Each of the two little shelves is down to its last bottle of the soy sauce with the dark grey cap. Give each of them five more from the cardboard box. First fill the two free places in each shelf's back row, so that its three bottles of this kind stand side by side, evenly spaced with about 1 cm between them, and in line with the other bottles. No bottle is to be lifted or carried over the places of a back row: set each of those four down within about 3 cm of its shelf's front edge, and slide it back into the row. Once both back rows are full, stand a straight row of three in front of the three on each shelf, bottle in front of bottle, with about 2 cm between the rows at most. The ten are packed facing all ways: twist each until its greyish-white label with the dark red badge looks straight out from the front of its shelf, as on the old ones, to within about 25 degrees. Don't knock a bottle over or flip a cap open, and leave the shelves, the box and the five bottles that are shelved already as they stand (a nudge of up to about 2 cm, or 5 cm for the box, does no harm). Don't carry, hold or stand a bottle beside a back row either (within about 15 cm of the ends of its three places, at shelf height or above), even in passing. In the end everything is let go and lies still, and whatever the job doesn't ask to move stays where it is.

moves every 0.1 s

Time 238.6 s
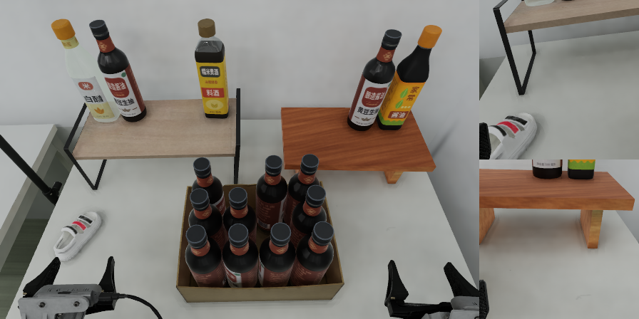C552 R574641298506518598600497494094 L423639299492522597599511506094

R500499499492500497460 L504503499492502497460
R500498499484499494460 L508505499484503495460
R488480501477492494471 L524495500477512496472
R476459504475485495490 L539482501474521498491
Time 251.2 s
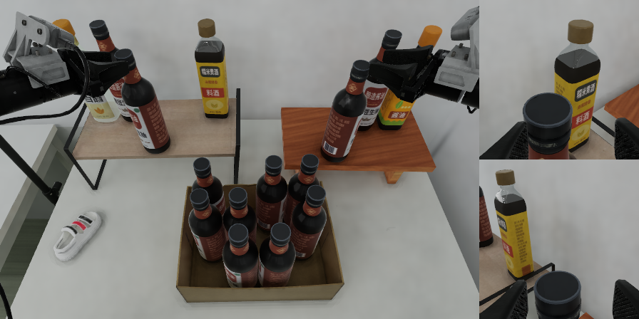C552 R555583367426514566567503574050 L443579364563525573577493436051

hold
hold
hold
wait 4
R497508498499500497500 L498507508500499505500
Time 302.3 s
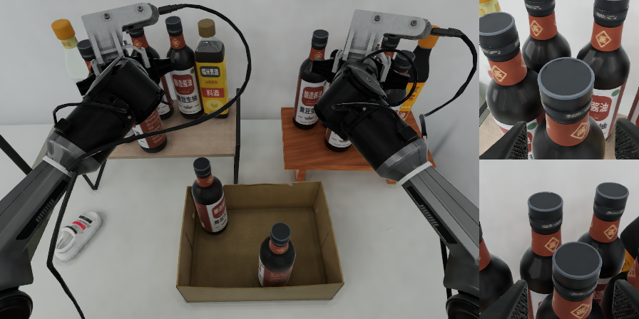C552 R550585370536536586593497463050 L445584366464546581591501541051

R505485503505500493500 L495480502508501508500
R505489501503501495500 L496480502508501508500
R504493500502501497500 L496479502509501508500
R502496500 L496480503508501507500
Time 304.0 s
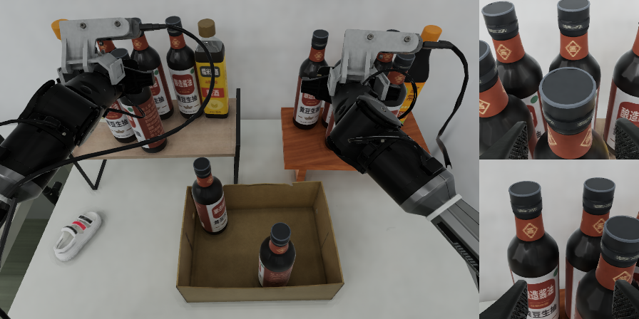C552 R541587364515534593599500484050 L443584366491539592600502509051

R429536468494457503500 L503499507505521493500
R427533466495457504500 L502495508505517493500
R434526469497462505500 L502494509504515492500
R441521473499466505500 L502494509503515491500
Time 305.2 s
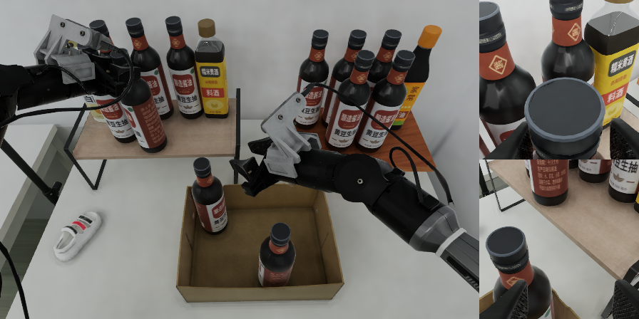C552 R494611336429548552560501580050 L443588372552539576583500444042

R460518478495477502500 L511481502503503486468
R468512484496483503500 L511480501503502486474
R478505490495491505500 L506466500506493485483
R484501495494497507500 L502451499510483484484
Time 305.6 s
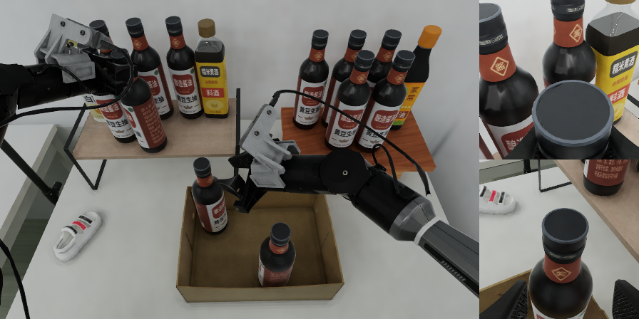C552 R488616332424552539543496590050 L443588373551539576583501444031

R488498497493500508500 L497448500512472484484
R489498498492501509500 L494446499515465485490
R489498498492501509500 L495440497518468485490
R489498498492501509500 L496434496521473485490
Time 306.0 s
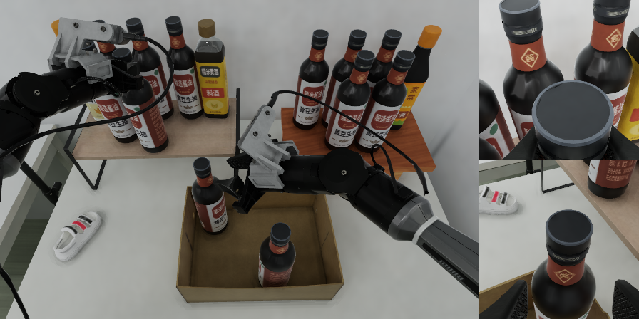C552 R487616332423551538543497590050 L443588374524539589597500474031

R490498498493501508500 L500435495521480487490
R492497498494501507500 L505435494521484488490
R495496498495501505500 L505439493519485490490
R497496498497500504500 L505443494517484491490
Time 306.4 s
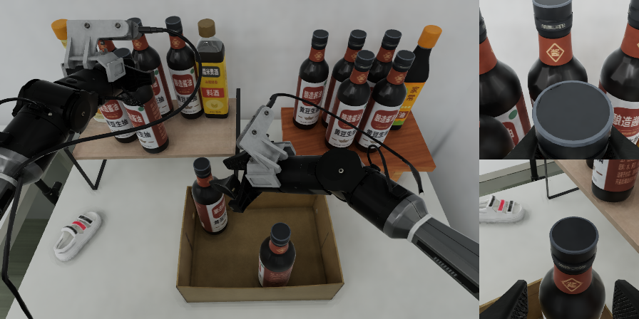C552 R485616331421549536543503590050 L443588374502540592600500498031

R498497499498500503500 L497448496515475493490
R498498499 L490453499513466495490
L488450508514468495490
L487448515515474496490
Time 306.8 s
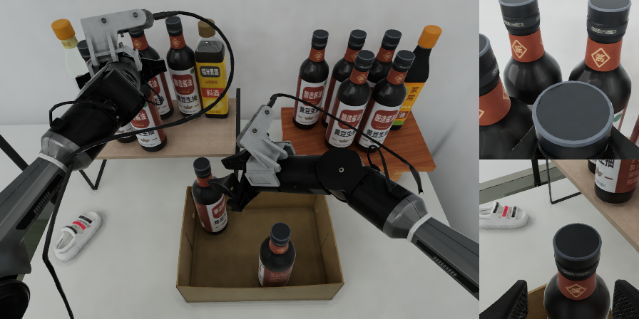C552 R485615331420548536543505590050 L441588375471540587595500531031

L489448517515487497490
L491448514514496499490
L494463507510499500490
L495478501505500500490
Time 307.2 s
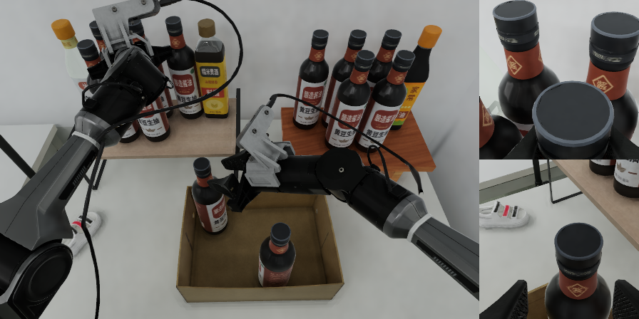C552 R485615331420548536543505590050 L441588383462540583591499542031

L495492497501499500490
L496506497498498500490
L496505497498498500522
L496503496499498500522
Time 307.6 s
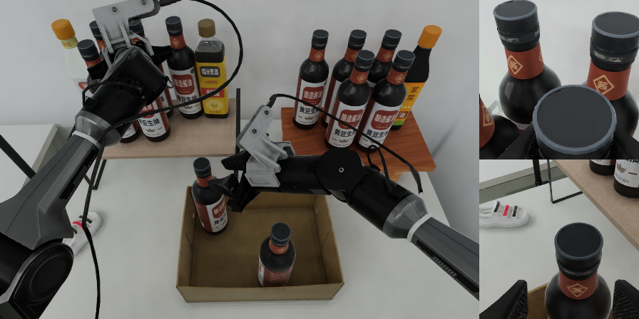C552 R485615331420548535543505590050 L441588383461540583591499542043

L500496487499498500515
L505490478500499500500
L509485471
L509482468
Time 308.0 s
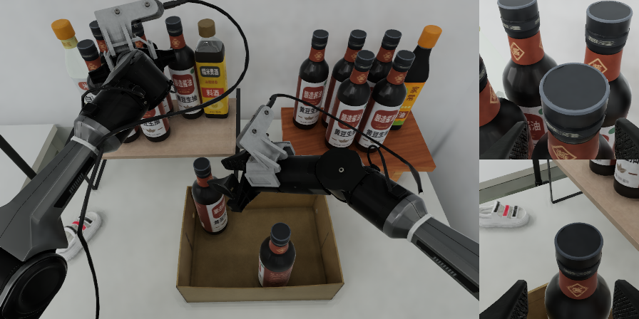C552 R485615331420548535543505590050 L444587377462541583591500542051

L504486477
L499492487
L496497494
L496499497
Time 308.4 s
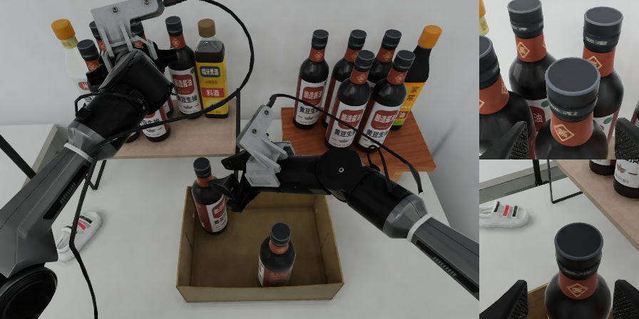C552 R485615331420548535543505590050 L445584374462541583591499542051

L496499497
L496498497
L497498497
L498498498
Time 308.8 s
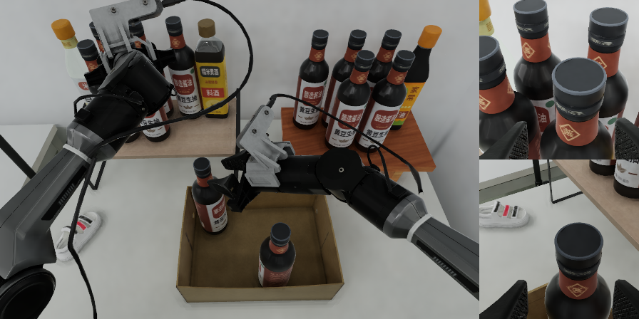C552 R485615331420548535543505590050 L444584373461540583590499543051

hold
hold
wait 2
R494509504502500500500
R487518508504499500500
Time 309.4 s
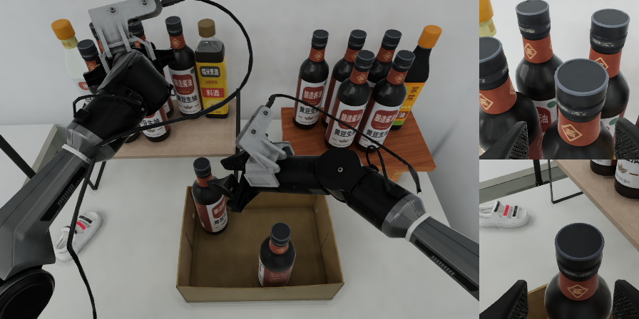C552 R484616331419547535542504591050 L444584373460540583590499543051

R479525512505499500500
R475530514505499500500
R478521512504500501500
R483510509503500501500
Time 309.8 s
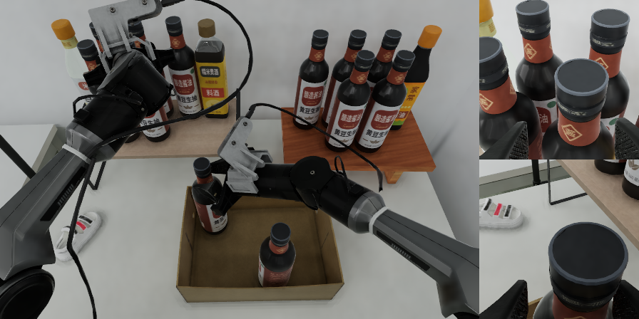C552 R476624335419546536541500591050 L444584373460540583590499543051

R491500505502500502488
R495494501502500501488
R498494499502500501468
R498495498501500501474
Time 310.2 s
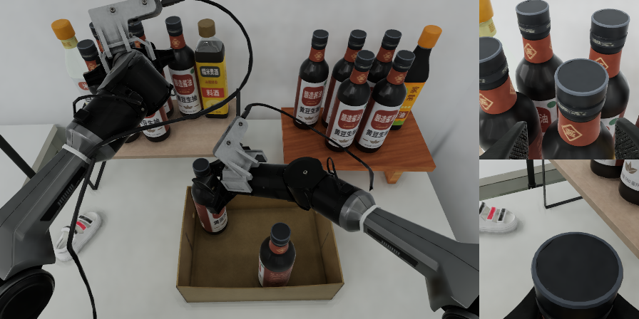C552 R474625337419545538542499591028 L444584373460540583590499543051

R499470498504500505485
R499445498507501510485
R502438499508504510486
R505430502510508510490
R512415506512514511490 L507503495499505501500
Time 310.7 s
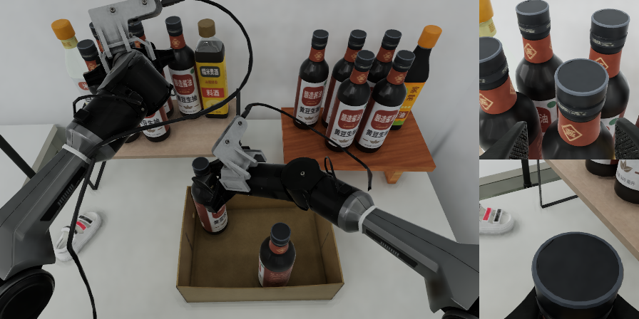C552 R474625338421546541545500589028 L444584373461540583590500543051

R520401509515519513490 L513506490498510501500
R527388510518521516490 L525512479498520501500
R532380510520521518490 L534517472499529499500
R537380506520519518490 L544523464499538498500
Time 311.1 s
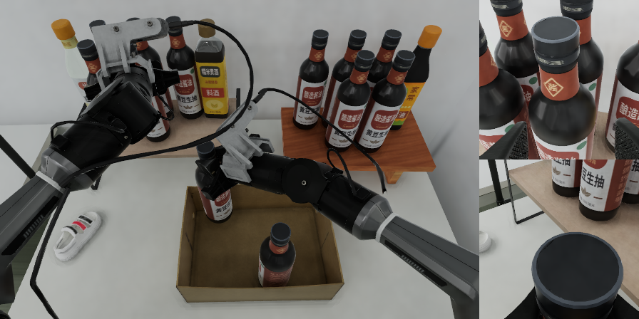C552 R479613339428544553559498581028 L450588364478542588597502524051

R540381502520518518490 L551526459499543496500
R544380498520518517490 L552522458500543495500
R547377497521518517490 L550518460501541494500
R551378505523520517490 L541511468503534493500
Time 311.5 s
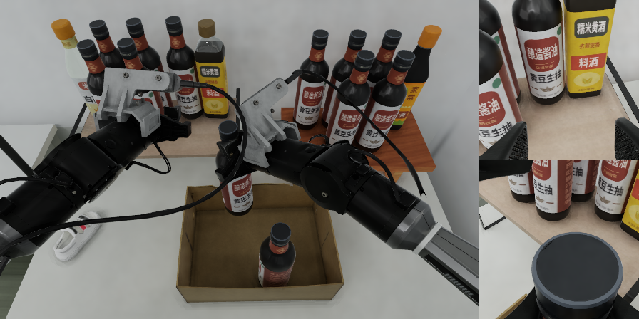C552 R491601340441547565574498568028 L464596349520544588598500478051

R552380513525521516490 L535506475503528492500
R554391528526522515490 L529503481503522492500
R557402541526523512490 L525502484502518492500
R559410549526522510490 L524505483500518492500
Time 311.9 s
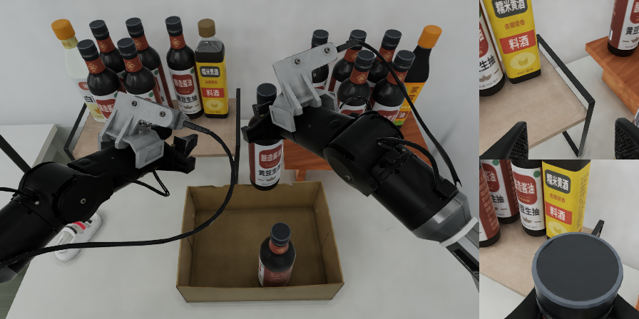C552 R508590350461544581590499544028 L471600339543545578588499452051

R557417552526522507490 L525507481498519491500
R556421551526522505490 L531509474497524490500
R556421550526521504490 L536510469497527489500
R550425543526518504490 L543510462497534488500
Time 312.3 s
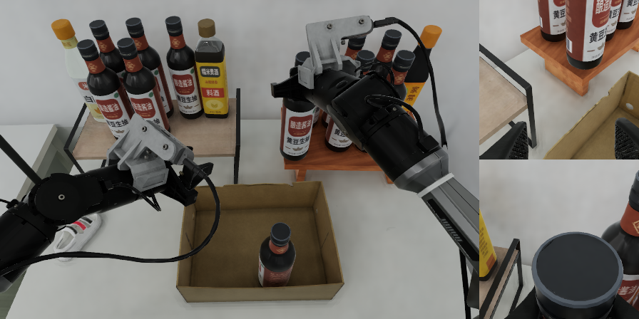C552 R525589369486545588599498516028 L480605327565546560568498427051

R543429536527514502490 L547510457496538486500
R527430523528507501490 L550509452496542486500
R514428514528501501490 L552510449495543485500
R505444508523498499490 L546510453496540488500
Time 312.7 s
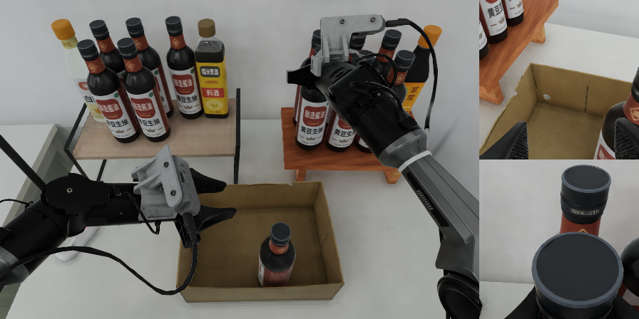C552 R534595379499546589600498502028 L491612311586545525529498404051

R500459505519496498490 L541510457497537490500
R501472503514497496490 L532506468497528491500
R503485504509498495490 L526501478496520492500
R503483503509498495524 L519493488494511491500
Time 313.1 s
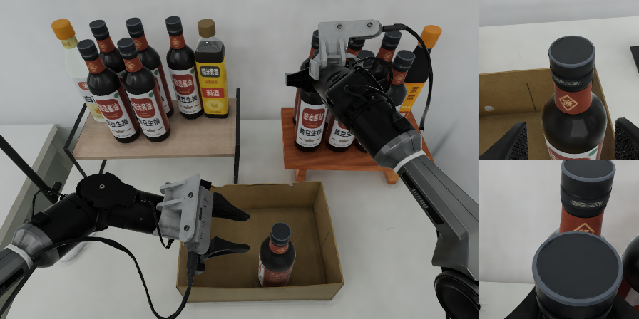C552 R534597380500546589600498501028 L497619302588548501500503400051

R503481503509498495524 L516487494492505489500
R504476492509498495516 L515484497491502488500
R504470481509498494500 L515483498490501488500
R505467473509499495500 L515483498490501488500
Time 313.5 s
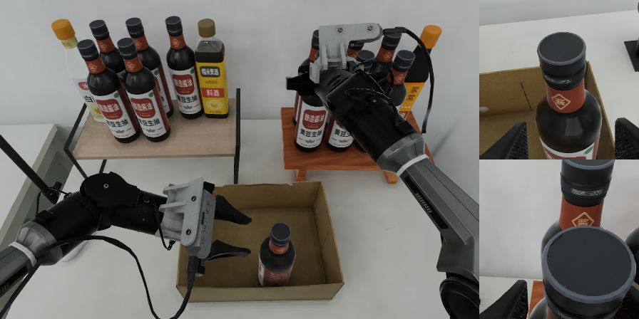C552 R534597377499546589600497502050 L497620301587549498495504400051

R506463469509499495500 L514483498490500488500
R508464469509500495500 L513482499491499488500
R508466469508500495500 L511482500493498489500
R508472480508500495500 L509483501495498490500
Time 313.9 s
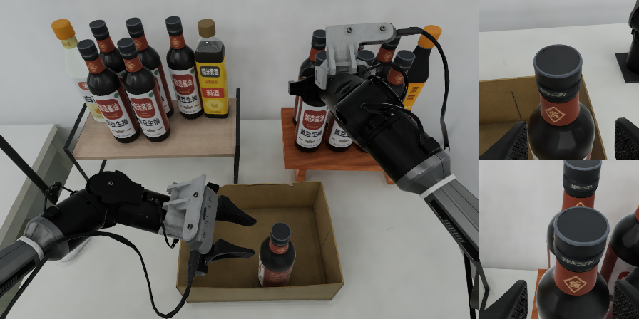C552 R533591367499546589600498502050 L499618300589545494494498400051

R508477490508500495500 L507486502496498492500
R507481498508500494500 L505489502497498494500
R507483501508500494500 L503493501498499497500
R507483502508500494500 L501497501
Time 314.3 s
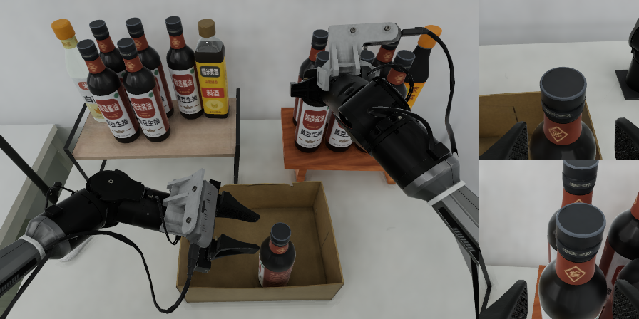C552 R534590365499546589600498502050 L501616301592540494495496400051

R507482502509500494500
R506484502508499495500
R504486502507499496500
R502491502504499497500
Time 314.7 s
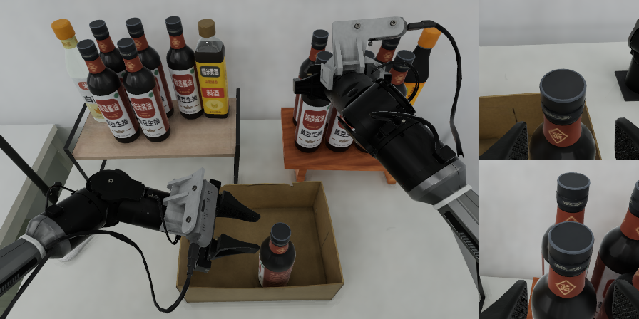C552 R535586365500540591600495502050 L501616301592540494495496400051

R501496502
hold
hold
hold
L508508502503502501500
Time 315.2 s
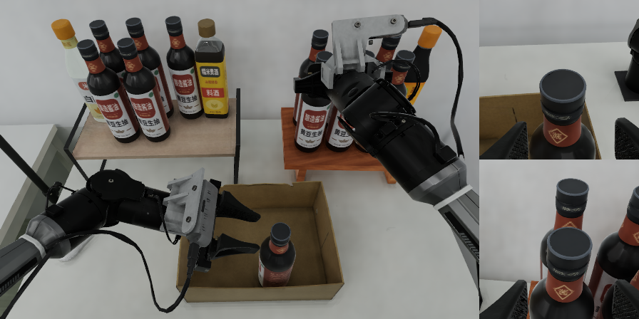C552 R535585366500540592600494502050 L501616301592540494495496400051

L516515503506504503500
L525524503507506505500
L529528503508506506500
L525522501506504504500
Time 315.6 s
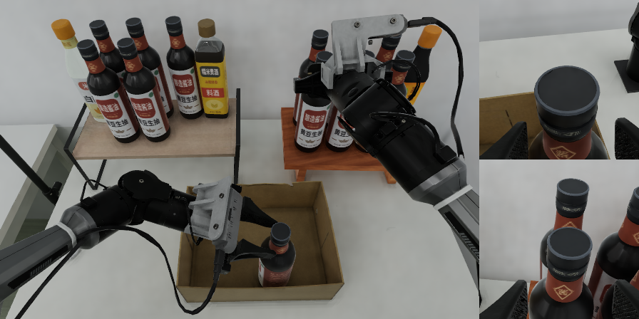C552 R535585366500540592600493503050 L509623301589544489488499401051

L520514500505502502500
L511505500503501500487
L506500501503500500487
L503498501503500500468
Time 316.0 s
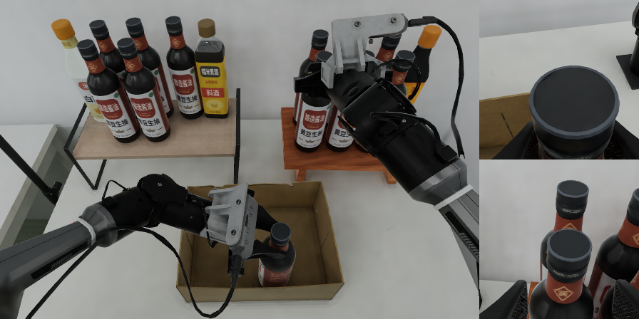C552 R535585366500539592600493502050 L513626301588545489487500401034

L502497500503500500475
L503480499503500495486
L505463498504500491486
L503458501503493491487
L501453503503487492490
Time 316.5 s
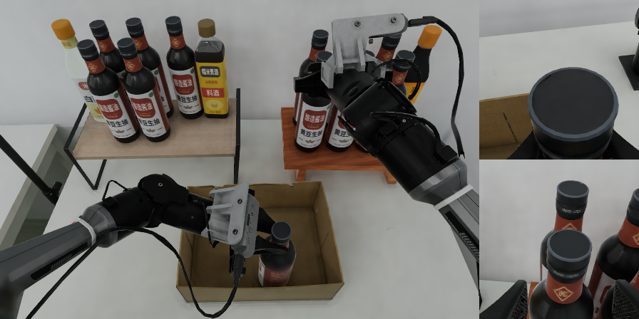C552 R535585366500539592600493502050 L513626302588546491491499400028

L491439519506473492490
L481426532508464492490
L466414551511457490490
L455408566513454489490
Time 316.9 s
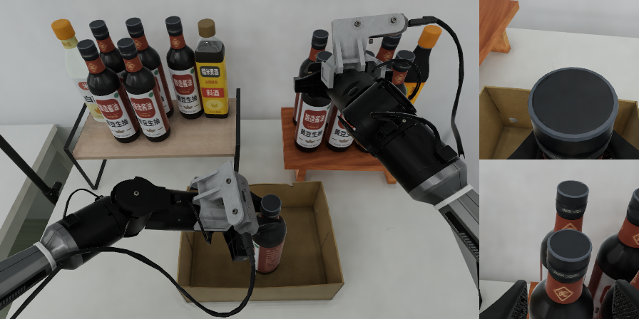C552 R535585366500539592600493502050 L508615311586547522525500403028

L449400572517454487490
L445392573520454485490
L447387567524457483490
L450381560527461482490
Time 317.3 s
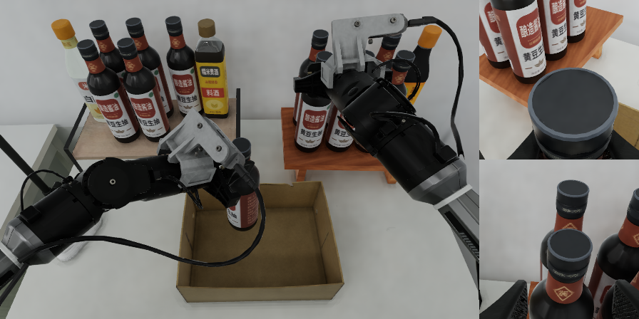C552 R535585366500539592600493502050 L496602330570546555560502420028

L455381550527466482490
L458379545528469483490
L459379545530470484490
L460378545531471486490
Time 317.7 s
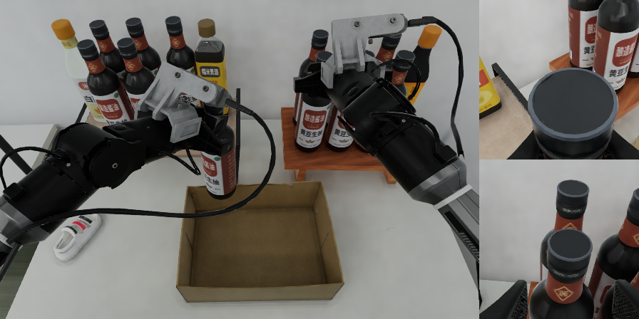C552 R535585366500539592600493502050 L487593343550547572581502442028

L458378549533470487490
L456379552534470490490
L453386555535469492490
L449394556535469495490
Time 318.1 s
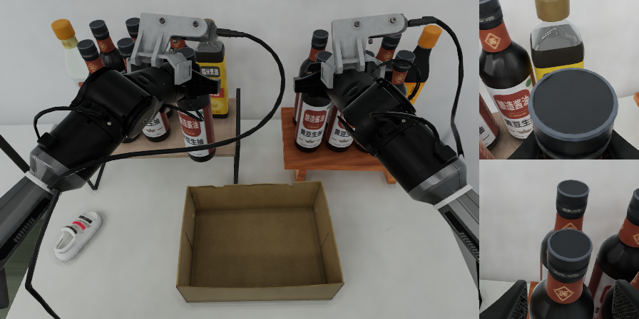C552 R535585366500539592600493502050 L473584365512547588599502485028

L451405550534472497490
L453412542533475500490
L464414527533484502490
L474412515533492503490
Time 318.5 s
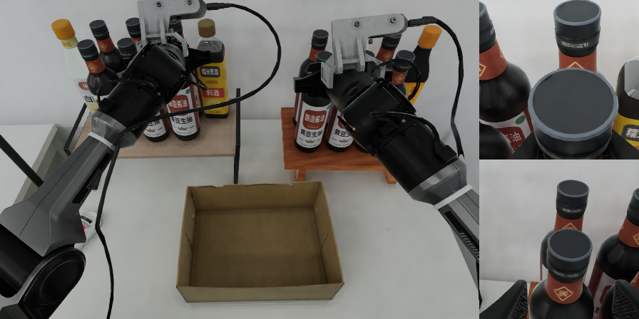C552 R535585366500539592600493502050 L462589382484546587599503517028

L487423506529500505490
L494433502526505506490
L496446501521505507490
L497462503516505508490
